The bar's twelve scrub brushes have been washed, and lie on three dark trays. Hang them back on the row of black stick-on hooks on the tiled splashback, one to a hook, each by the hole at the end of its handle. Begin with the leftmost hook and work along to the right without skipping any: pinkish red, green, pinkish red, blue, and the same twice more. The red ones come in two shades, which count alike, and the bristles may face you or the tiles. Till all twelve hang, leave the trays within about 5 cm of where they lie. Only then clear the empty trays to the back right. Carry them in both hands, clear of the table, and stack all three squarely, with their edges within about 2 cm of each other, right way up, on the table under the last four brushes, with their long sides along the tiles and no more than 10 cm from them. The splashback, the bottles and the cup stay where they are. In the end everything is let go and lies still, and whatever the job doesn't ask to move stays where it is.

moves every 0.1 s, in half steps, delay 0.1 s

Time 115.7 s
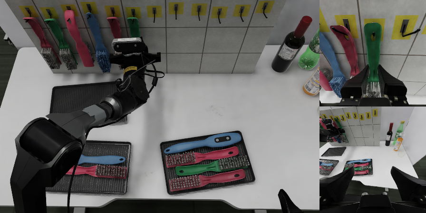C562 R570651278487547587599510509100 L478662392498520598600502501023

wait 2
L498498501500498500516
L498498501500498500516
L500500500500498500512
hold
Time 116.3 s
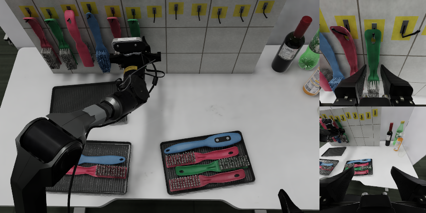C562 R570651278487547587599510509100 L478662392498520598600502502037

hold
hold
hold
L500502478
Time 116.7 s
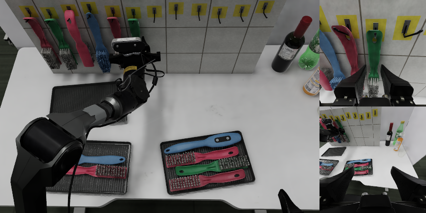C562 R570651278487547587599510509100 L478662392497520598600502503037

L500500457
L491508435495502493500
L485512424494504485500
L470524430487504473500
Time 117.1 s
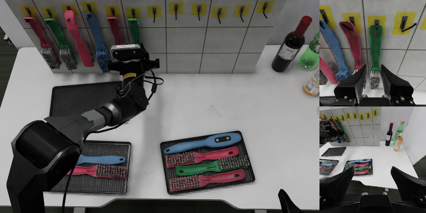C562 R570651278487547587599510509100 L476664386497522597600502503037

L459534439484504465500
L455542447478504459500
L452548450472504457500
L452548450470504456500
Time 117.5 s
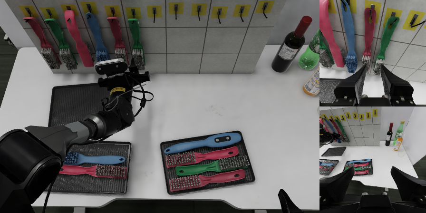C562 R570651278487547587599510509100 L469669376502531595599484503037

L455546447468506457500
L459544441466504458500
L462544436465502460500
L465542432462498463500
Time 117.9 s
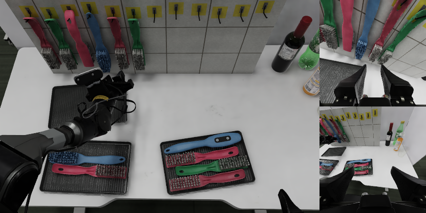C562 R570651278487547587599510509100 L461676368511545589592462508037

L464540430460494464500
L465538432459490467500
L465538434458486469500
L470536435457484472500
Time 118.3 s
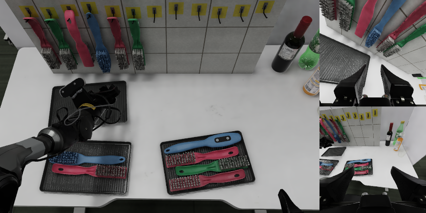C562 R570651278487547587599510509100 L455681358517559579582447522037

L472534434457482474500
L475530432457480474500
L477530430458480476500
L481526430458478476500
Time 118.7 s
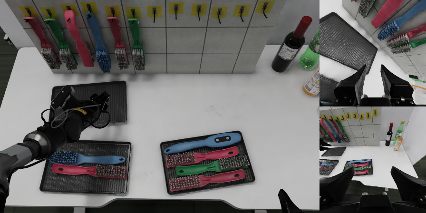C562 R570651278487547587599510509100 L450685350519572567570443542037

L484524431459478478500
L484522431458476480500
L483522429457478485500
L480522428459476488500
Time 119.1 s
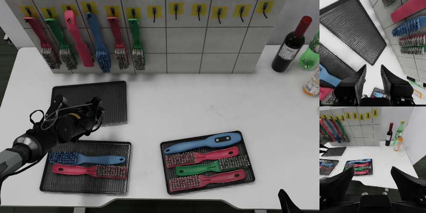C562 R570651278487547587599510509100 L448688341520582554557446562037

L478520429460476492500
L477518430460474496500
L474520429459472499500
L472520429460470503500
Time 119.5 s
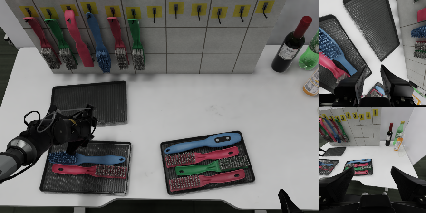C562 R570651278487547587599510509100 L445691331518591538545458579037

L471516432463470504500
L473514431464470506500
L475514430464470506500
L476516428462468508500
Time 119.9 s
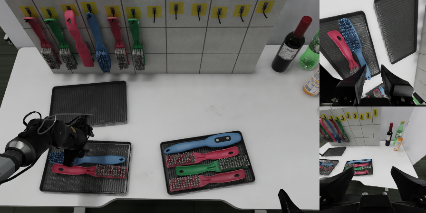C562 R570651278487547587599510509100 L441693321511597522531475592037

L478514427463468510500
L482510445473478508500
L486512449478482509500
L487516451478484509500
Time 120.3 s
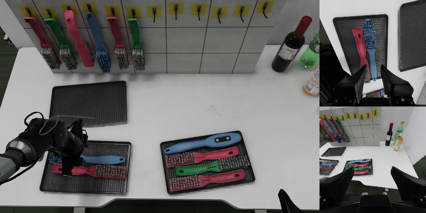C562 R570651278487547587599510509100 L438695314506599510516490598037

L486520448476484510500
L485520452478488509500
L488524459483494507500
L492526469487498505500
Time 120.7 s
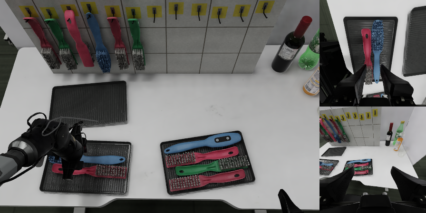C562 R570651278487547587599510509100 L437696310503600504508496600037

L493528472489500504500
L494526479491500504500
L495526483494500502500
L495526483495500504500
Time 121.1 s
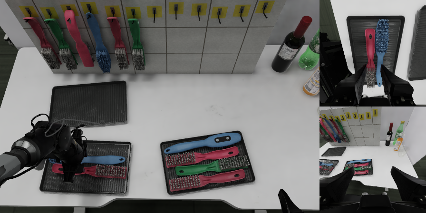C562 R570651278487547587599510509100 L437699308502600500508499600037

L495522483495500504500
L495516483493500503500
L493510483493500503500
L493508483493500503500
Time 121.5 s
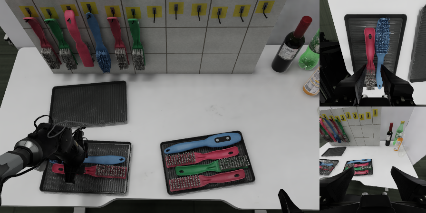C562 R570651278487547587599510509100 L437701308502600501507499600037

L495508483494500502500
L495508483494500502500
L494506485494500502500
L496504491
L498502494
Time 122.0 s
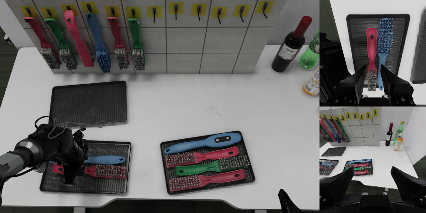C562 R570651278487547587599510509100 L437702307501600499508501600037

L499502496
hold
hold
hold
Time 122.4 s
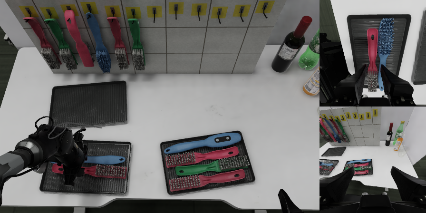C562 R570651278487547587599510509100 L436702307501600499507501600037

hold
L499510496500500500494
L498520494500500500494
L496520495
L499518503
L500516504
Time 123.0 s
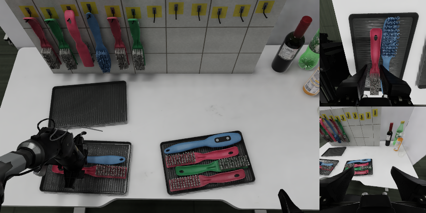C562 R570651278487547587599510509100 L436705305500600497507503600032

L502514506
L501514504
L501516504
L500516504
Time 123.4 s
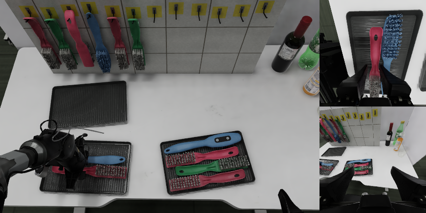C562 R570651278487547587599510509100 L436708305500600497507503600032

L500510506
L502504506
L501502504
hold
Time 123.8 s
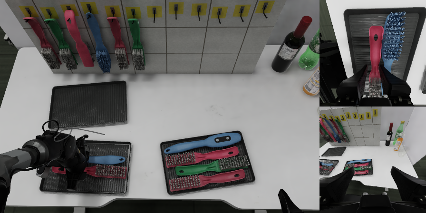C562 R570651278487547587599510509100 L436709305500600497507503600032

hold
L500500504
hold
hold
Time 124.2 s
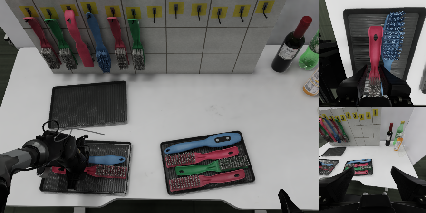C562 R570651278487547587599510509100 L436709305501600498507502600032

hold
L501502502
L500504504
L500508504
L500510504
L500512504
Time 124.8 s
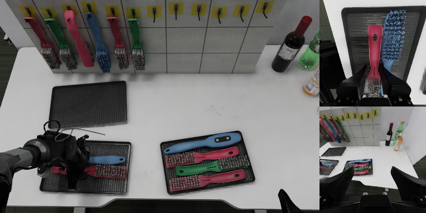C562 R570651278487547587599510509100 L436710305501600498508502600032

L499512503
L498514501
L499514498
L499510498
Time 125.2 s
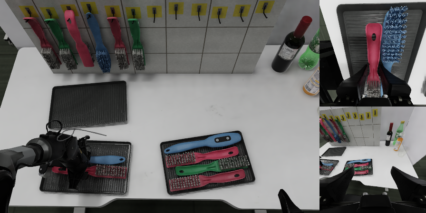C562 R570651278487547587599510509100 L436712306501600498508502600032

L500504500
hold
hold
L500502500500498500468
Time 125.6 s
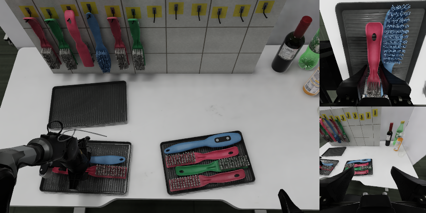C562 R570651278487547587599510509100 L436713306501600498508502600032

L500502500500498500468
L500502504502500499478
L500502504502500499479
L500502504502500499479
L502458506507504497490
L504416509514510492490
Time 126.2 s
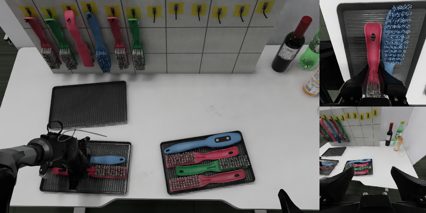C562 R570651278487547587599510509100 L436713305501600498508502600023

L509406518523520489490
L514416520526526485490
L523436530531530486490
L525448537533530487490
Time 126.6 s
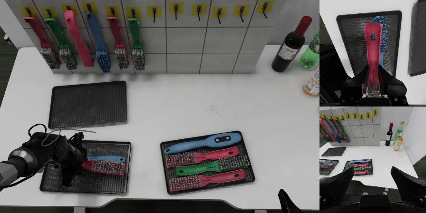C562 R570651278487547587599510509100 L437701308507599511519488597023

L528456545537530490490
L531458552539530491490
L534460560542530492490
L536460563541530495490
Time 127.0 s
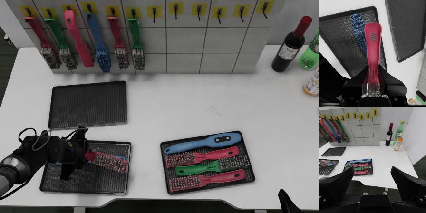C562 R570651278487547587599510509100 L441695315515595526535470589023

L537460567542530498490
L539460571544530502490
L538460573543530506490
L536462574542528509490
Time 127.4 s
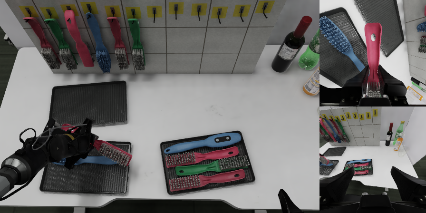C562 R570651278487547587599510509100 L446691324521588542549453574023

L534462575543528511490
L531462574543526515490
L532460571543526517490
L534458570544524519490
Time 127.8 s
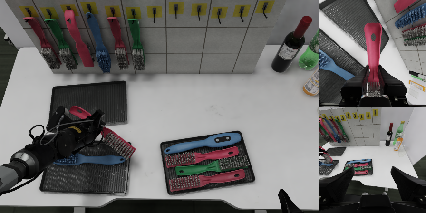C562 R570651278487547587599510509100 L451688334523580556563444554023

L538456569545526521490
L540452568546526523490
L544448569546522523490
L546446568546520523490
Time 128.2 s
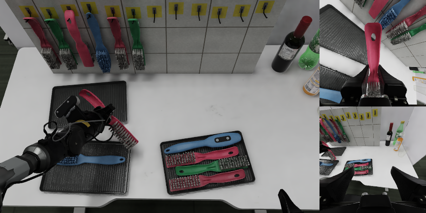C562 R570651278487547587599510509100 L456685344523569568577444531023

L551442568546516523490
L555440569544512524490
L557436568543508526490
L557436568541502527490
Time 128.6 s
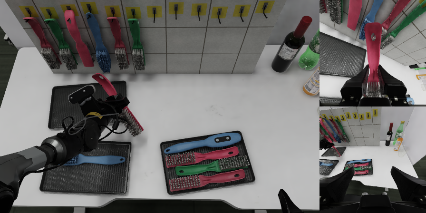C562 R570651278487547587599510509100 L464680354522556580587452510023

L557434563538500530490
L558434559536496531490
L560430554532496532490
L560428549530496533490
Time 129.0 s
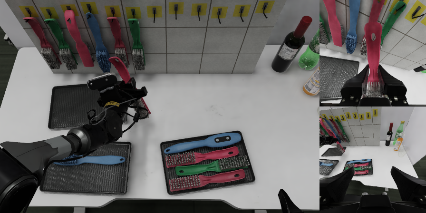C562 R570651278487547587599510509100 L474673364514544589595468501023

L563422546531496535490
L565418545532496537490
L565416545530496538490
L563416546529496536490
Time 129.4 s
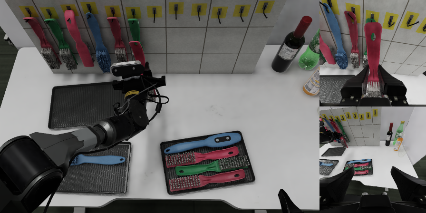C562 R570651278487547587599510509100 L484664372505531595599490498023

L541442540520496522490
L521464531513498510490
L507480523
L504482516
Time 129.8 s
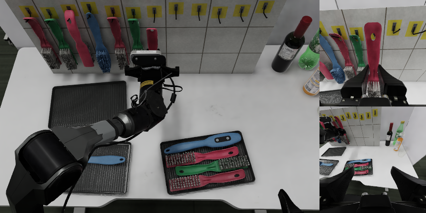C562 R570651278487547587599510509100 L491659378501523597600505498023

L504478516504500494490
L502476516504500494490
L502476516504500494490
L505478513
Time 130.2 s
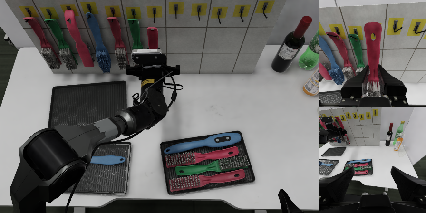C562 R570651278487547587599510509100 L491659379500523597600505499023

L507480512
L508480510
L506480510
L507480508
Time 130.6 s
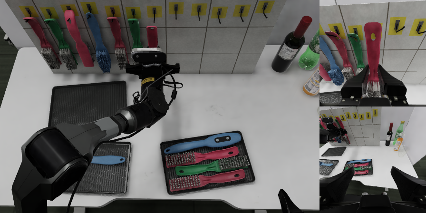C562 R570651278487547587599510509100 L491660381500522597600505499023

L507478508
L507476506
L509476505
L509476505
L509476505
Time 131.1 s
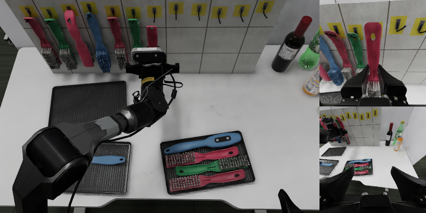C562 R570651278487547587599510509100 L491660381500522597600504499023

L506480504
L503486501
L500488500
L500490500
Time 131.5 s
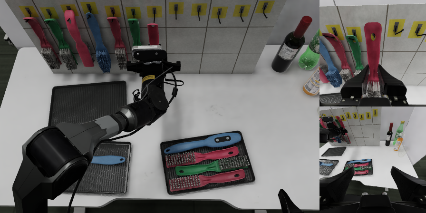C562 R570651278487547587599510509100 L492659382501522598600503498023

L500492500
L500492500
L499494498
hold
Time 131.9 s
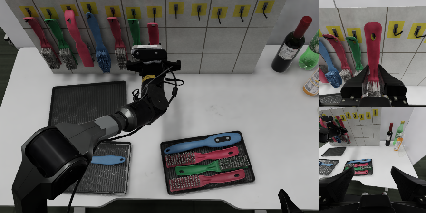C562 R570651278487547587599510509100 L492658382501522598600503498023

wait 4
L501504504
L502506506
L501506508
L503508512
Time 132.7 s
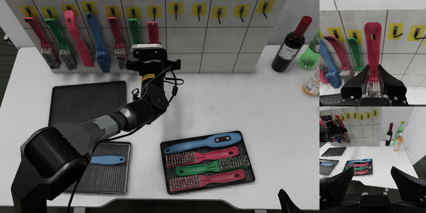C562 R570651278487547587599510509100 L492657382501521598600502498023

L502510510
L502512506
L503516503
L503514503
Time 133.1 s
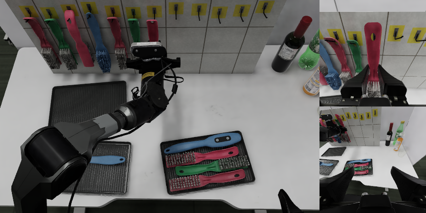C562 R570651278487547587599510509100 L492656383501520598600502498023

L503514503
L501512504
L501508502
hold
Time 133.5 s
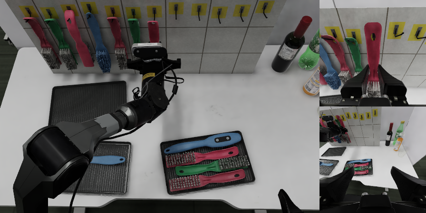C562 R570651278487547587599510509100 L492658383501521598600503498023

hold
hold
L501500504502498499490
L501500508
L501502508
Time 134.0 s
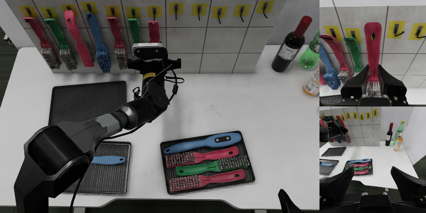C562 R570651278487547587599510509100 L493658384501521598600503498023

L497500510
L498502512502496499490
L497502514
L498506516
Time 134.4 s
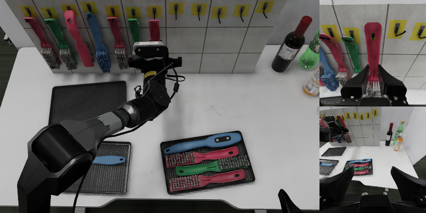C562 R570651278487547587599510509100 L493659385501521598600502499023

L497506519502496499490
L497504514
L499504513502496499490
L499504513
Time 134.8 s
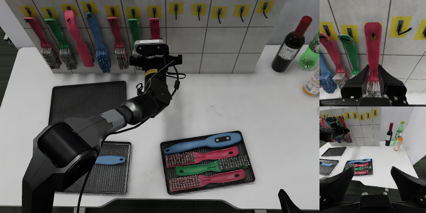C562 R570651278487547587599510509100 L493660388500520598600502500023

L498504516502496499490
L495506515
L494508513
L495508509
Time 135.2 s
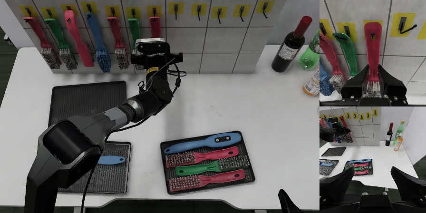C562 R570651278487547587599510509100 L493661391499519598600501501023

L498504505
hold
hold
hold
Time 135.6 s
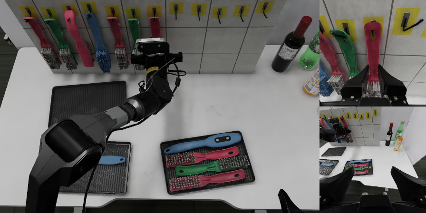C562 R570651278487547587599510509100 L493662391498520598600502501023

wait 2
L497498499500498500517
L497498499500498500517
L497498499500498500513
hold
